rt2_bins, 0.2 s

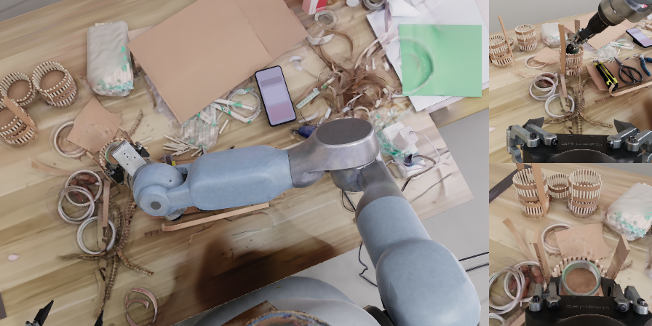R 576 86 107, 62 18 -76, 29 -96 0, 55. L 295 282 185, 60 -48 -64, -62 -78 1, 103. Camera 106 4 1322, 25 -13 -96, -47 -88 0

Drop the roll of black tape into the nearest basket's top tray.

0 128 128 128 128 128 128 88 128 128 128 128 128 128 0
